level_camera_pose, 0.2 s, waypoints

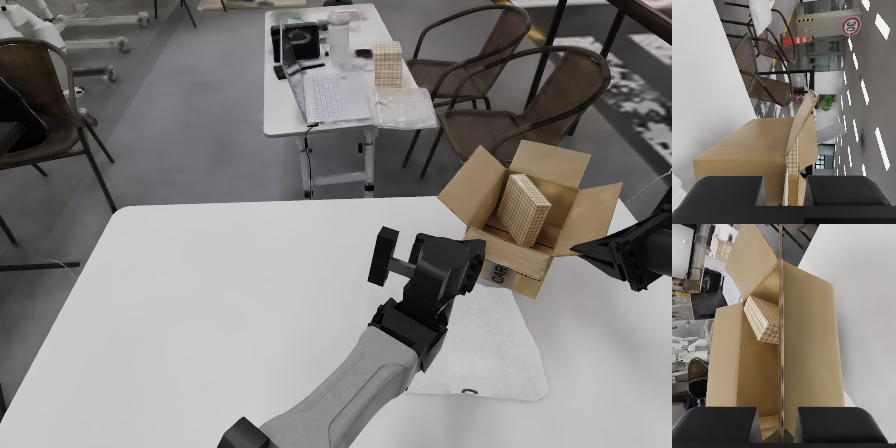R 353 476 422, -23 52 82, 45 81 -39, 2. L 216 493 451, 40 18 90, 14 -98 14, 4. Camera 655, -2 70 72, 100 3 0
R588619356477552582545581461002 L554623363540518590514402514004

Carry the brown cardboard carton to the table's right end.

R591624357472551581545581464000 L557627364535518592513402514000
